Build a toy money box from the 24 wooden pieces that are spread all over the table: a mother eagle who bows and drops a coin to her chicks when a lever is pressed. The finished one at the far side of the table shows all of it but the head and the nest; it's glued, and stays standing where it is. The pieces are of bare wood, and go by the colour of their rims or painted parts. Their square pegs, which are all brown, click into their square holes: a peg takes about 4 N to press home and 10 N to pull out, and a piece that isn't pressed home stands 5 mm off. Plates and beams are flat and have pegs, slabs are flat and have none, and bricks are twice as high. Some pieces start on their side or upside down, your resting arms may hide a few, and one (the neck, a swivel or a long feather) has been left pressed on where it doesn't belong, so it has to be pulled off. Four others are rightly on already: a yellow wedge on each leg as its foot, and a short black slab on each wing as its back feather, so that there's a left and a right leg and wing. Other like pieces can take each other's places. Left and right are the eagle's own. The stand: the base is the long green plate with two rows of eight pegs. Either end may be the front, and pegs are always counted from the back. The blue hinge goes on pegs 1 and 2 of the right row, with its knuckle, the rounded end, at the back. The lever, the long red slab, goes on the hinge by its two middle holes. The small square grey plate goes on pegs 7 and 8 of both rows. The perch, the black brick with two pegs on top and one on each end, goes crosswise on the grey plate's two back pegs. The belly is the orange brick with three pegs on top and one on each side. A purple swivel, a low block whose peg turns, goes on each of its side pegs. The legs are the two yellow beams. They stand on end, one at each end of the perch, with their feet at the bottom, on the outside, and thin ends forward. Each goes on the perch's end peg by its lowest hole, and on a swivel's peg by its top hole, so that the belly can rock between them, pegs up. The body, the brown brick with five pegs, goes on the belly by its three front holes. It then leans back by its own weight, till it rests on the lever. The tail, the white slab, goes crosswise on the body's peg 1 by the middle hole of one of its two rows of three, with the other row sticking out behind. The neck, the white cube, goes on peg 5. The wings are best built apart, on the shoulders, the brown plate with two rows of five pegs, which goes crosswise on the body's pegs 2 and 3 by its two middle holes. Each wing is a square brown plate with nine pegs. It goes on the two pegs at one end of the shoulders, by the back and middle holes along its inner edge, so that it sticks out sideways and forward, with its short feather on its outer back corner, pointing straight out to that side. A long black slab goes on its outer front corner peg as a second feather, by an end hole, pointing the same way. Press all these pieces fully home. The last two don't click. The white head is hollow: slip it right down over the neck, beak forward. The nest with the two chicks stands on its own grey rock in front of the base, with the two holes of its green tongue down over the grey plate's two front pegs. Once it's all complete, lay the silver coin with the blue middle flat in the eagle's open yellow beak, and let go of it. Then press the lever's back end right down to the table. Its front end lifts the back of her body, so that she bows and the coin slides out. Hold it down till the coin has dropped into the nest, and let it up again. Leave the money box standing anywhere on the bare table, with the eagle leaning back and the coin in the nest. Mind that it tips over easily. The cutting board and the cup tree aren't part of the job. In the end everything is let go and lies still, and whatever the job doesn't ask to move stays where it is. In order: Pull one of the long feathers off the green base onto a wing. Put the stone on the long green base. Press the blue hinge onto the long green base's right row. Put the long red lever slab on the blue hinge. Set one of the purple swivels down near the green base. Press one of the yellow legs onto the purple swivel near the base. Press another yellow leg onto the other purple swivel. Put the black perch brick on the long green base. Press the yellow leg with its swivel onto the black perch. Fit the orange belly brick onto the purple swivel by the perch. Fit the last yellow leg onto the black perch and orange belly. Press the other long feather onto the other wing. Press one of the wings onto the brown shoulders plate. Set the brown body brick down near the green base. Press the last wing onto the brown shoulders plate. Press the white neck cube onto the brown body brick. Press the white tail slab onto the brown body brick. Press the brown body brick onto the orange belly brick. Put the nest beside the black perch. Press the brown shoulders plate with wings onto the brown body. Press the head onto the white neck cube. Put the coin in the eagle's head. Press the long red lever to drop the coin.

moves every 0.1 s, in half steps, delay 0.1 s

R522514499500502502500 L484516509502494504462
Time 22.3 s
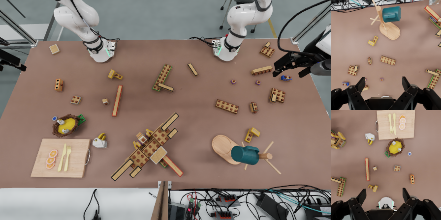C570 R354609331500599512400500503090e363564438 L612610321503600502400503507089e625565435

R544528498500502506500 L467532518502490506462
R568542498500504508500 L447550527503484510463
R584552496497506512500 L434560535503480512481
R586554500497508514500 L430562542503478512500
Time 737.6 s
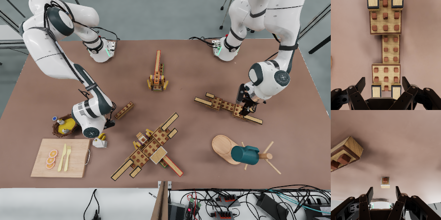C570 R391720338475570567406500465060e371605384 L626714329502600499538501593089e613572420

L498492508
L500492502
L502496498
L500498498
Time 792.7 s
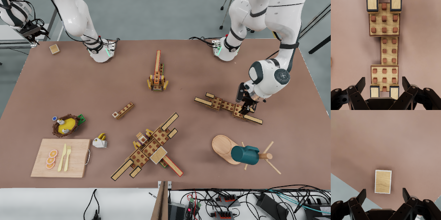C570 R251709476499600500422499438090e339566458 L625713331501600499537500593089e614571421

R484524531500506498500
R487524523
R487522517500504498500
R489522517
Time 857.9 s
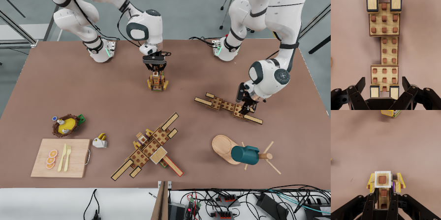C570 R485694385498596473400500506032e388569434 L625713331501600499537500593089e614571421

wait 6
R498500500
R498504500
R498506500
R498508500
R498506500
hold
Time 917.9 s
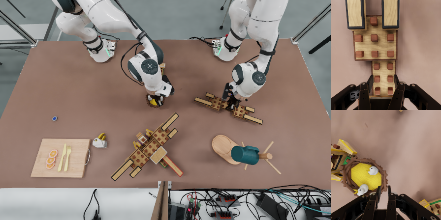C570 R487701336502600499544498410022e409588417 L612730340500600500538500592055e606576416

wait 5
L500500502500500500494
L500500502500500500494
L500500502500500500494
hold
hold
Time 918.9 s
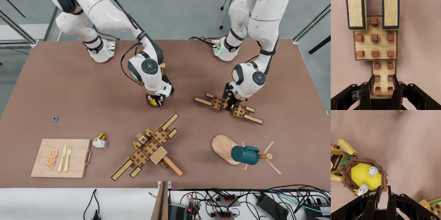C570 R487701336502600499544498410022e409588417 L612730340500600500538500593049e607576416

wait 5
L500500500500500500460
L500500500500500500460
L500500500500500500460
L502502500500500500460
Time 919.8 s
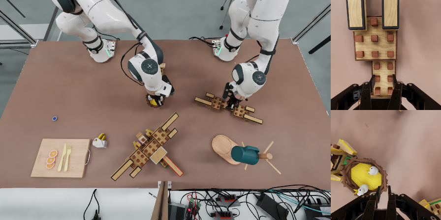C570 R487701336502600499544498410022e409588417 L612730341500600500538500593046e607575416

L502502500500500500460
L502502500500500500460
L502500500
L502500500
L502500500
L502500500
hold
L502502500
hold
L502500500
R484488493500498500534 L502494500
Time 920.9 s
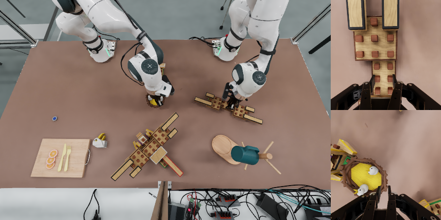C570 R487701336502600499544498410022e409588417 L612730341500600500538500592046e607575416

R469474486498494502534 L502490500
R443472473498490502533 L500478498
R420476464496486504520 L498468498
R414486465498484504508 L496462496
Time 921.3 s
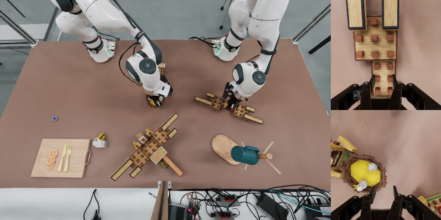C570 R484699333501600498545497411052e407587417 L613729341501600501539499592046e607575417

R408494463496482504500 L492448496
R410500465496480504500 L488438497
R410502463496480504500 L484430499498496502490
R433502477498484504500 L482442501496496504490
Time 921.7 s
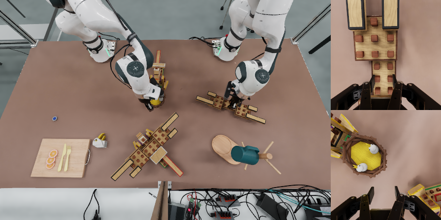C570 R470698326499600495552496415056e402584416 L614724341501600501539499592046e610573420

R433500475496484504500 L478430503494494504490
R431498470496484504500 L476418505494494504490
R420496464494482504500 L474402507492494504490
R435496473496484502500 L472416503494494506490
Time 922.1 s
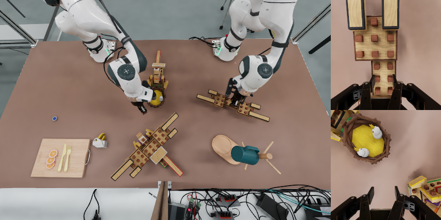C570 R460698322498600493557496418056e399582416 L614716341503600499538500593046e616569427

R431494470496484504500 L468410506491494510490
R429494470496484504500 L468408508491494510490
R422496464496482504500 L468398508492494508490
R435496471498484504500 L470414506494494508490
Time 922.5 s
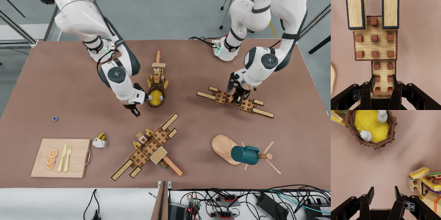C570 R450698317496600491563495422056e396580415 L612705342503600495536503593046e627565436

R432498468498484504500 L466408506494494508490
R430498466496484504500 L464406508492494508490
R422500462496482506500 L460398508492494506490
R435500471496486504500 L468414504492496504490
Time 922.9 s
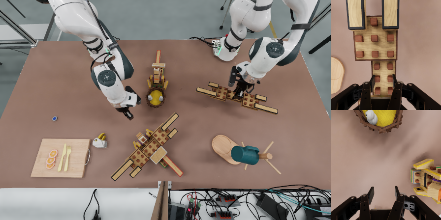C570 R439698311495599489568495427056e393580414 L608693344501600493534507594046e638564445

R431500470496484504500 L468410508492494504490
R430502468496484504500 L465408510492494504490
R422504464496482506500 L461402514492494504490
R435502471498484506500 L465416510492494504490
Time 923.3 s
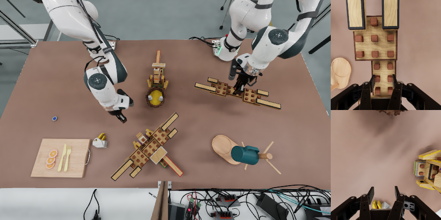C570 R431699307494599487572495430056e391579413 L605684346500599490533510594046e644564452

R434506469498484506500 L461416512492494504490
R432508464498484506500 L455416514492494504490
R422512460496482506500e473506479 L447412519492494504490e516508547
R436512465496486506500e477506481 L455424514492494502490e510506539
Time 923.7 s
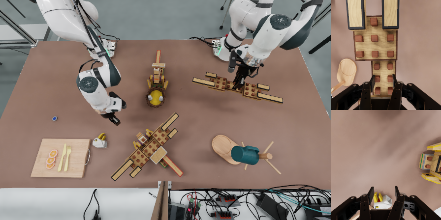C570 R419700302492598484577496436056e388579412 L599672349499599486531514594046e649565460

R434520463496486506500 L447428519492494502490
R436524463498484504500 L439432525492494504490
R430530456498482506500 L426432530492494504490
R444530461498484504500 L437442525494496504490
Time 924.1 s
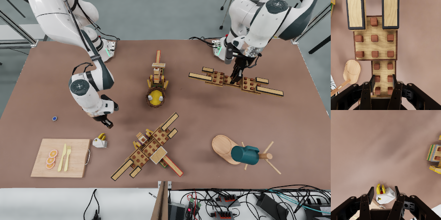C570 R410701298491598482580497440056e385579410 L593665353500598482529517594046e651566465

R448540459498486506500 L430448530496496506490
R450548457498484506500 L422454534496494506490
R448554455498484508500 L408456541496494508490
R458548460498486506500 L416462538498496506490
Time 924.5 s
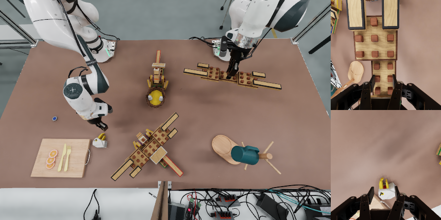C570 R400704294490597480584498446056e382581407 L585658357501597477527522594046e652567469

R466548462498488506500 L410468543498498508490
R476548463500490504500 L405472547498496508490
R480550463500490504500 L397472553497496510490
R486542465500492504500 L409476547498496508490
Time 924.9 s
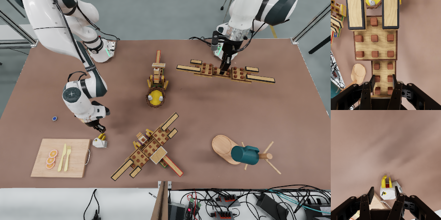C570 R394710292489597478587499450056e382583404 L575655362501596473525526593046e651567470

R492532466500494502500 L407480549499498510490
R498520468 L403482551499496510490
R500514470 L395484555499496510490
R499510472 L405486547499498510490
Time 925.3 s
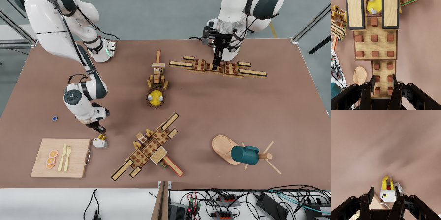C570 R393713291488597478587499451056e382585402 L565654368501595470523529593046e650567470

R499510472 L399490547499498510490
R497512476 L393492547499498510490
R499510480 L383496550499496510490
R501508490 L396498543502498508490
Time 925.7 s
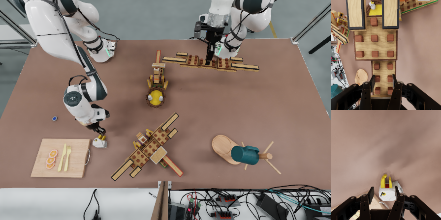C570 R393714288488597477588499453056e382586401 L556652375500594466522534592046e649567471

R502502496 L390498542502498508490
R502496502 L386494542502498508490
R500494506 L373492546502496508490
R500492508 L388490538502498508490
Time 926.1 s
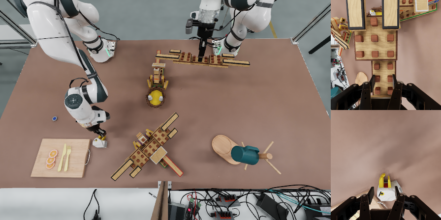C570 R393715286488597477588500453056e382588399 L547653381500593463520537591046e646566470

R500494508 L384494540502498506490
R500494508 L382496542502498506490
R500494508 L373496546500496506490
R500494508 L388496538500498506490e432488468
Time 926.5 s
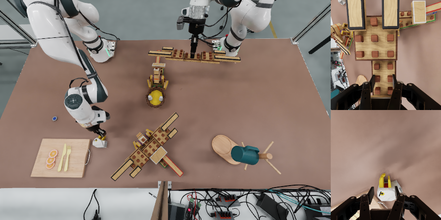C570 R393715286488597478588500453056e382588399 L536654387499592460517539590046e640564468

R500494506 L386500540498498506490e428488466
R500494506 L386504540
R500494506 L380506540498498506490
R500496506 L394504531
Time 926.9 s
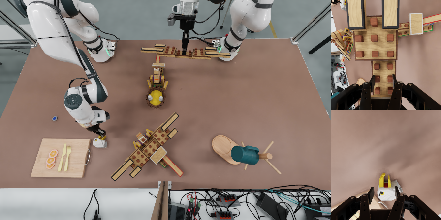C570 R393715286488597478588500453056e382588399 L525655394498591458516542589046e634563466

R500500508 L392512532498498506490
R500502508 L390520534498496506490
R500504508 L382526540498496506490
R500502506 L394522537
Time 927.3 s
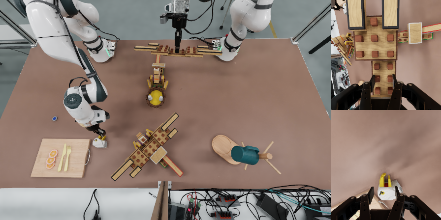C570 R393715287488597478588500453056e382588399 L516657399498589454514546588046e627563463

L396534537502498504490
L398542533500496504490
L396552537500496504490
R502500496 L408546535
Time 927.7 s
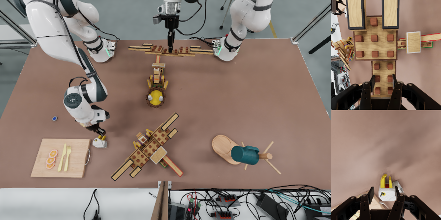C570 R393715288488597478588500453056e382587400 L506662403497587450512550586046e619563459

R502500496 L412556535502496504490
R502502496 L416566532502496504490
R502502496 L416576532500496506490
L424564532
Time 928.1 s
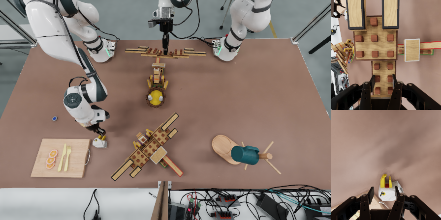C570 R393714288488597478588500453056e382587400 L499670406497585448510552585046e610564453

L428570530502498504490
L433568525502498504490
L437566521502498506490
L441562521502498504490
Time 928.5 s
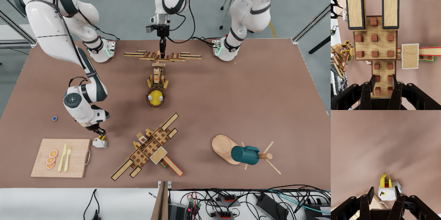C570 R393714287488597478588500453056e382587400 L495680407497584445509555583046e602567448

L447548521504498504490
L451540515
L455532512
L458528508502498504490
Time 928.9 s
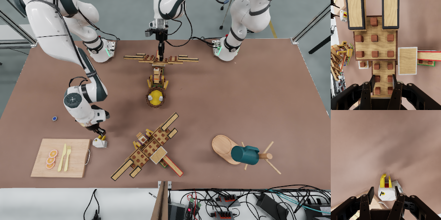C570 R393714287488597478588500453056e382587400 L492686408497583445508555583046e597569445

L460528508
L459530510
L459530512
L459530512
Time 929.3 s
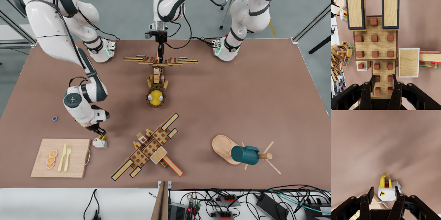C570 R393714287488597478588500453056e382587400 L492689406497583444507556582046e595570443

L461526512
L461520514
L463516516
L463512516
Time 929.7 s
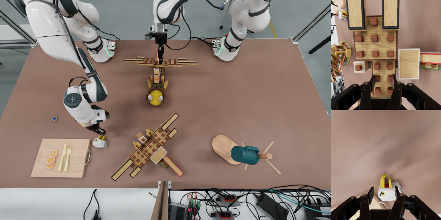C570 R393714287488597478588500453056e382587400 L491691406497583444507556582046e594571442

L463510516
L465510516
L469510514
L477512511
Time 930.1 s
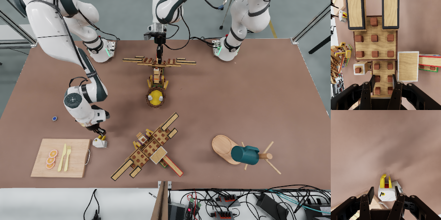C570 R393715287488597478588500453056e382587400 L489691407496583444507556583046e592572442

L490508505
L498504500
L504498498
L506494498
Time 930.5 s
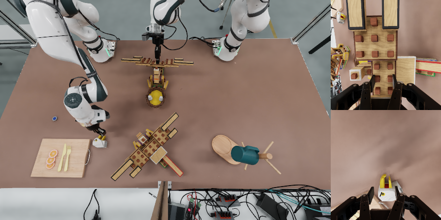C570 R393715287488597478588500453056e382587400 L486694408496584446507555584046e590573441

L508492500
L508494500
L508494500
L508494500
L508494500
L508494500
L508494500
L508496502
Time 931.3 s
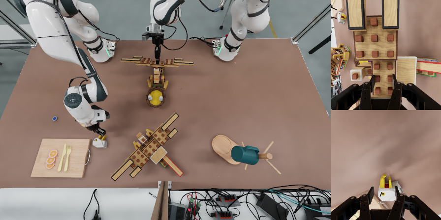C570 R393715287488597478588500453056e382587400 L486693408496584445506555583046e590573441

L510500503
L510502503
L508504502
L506502502
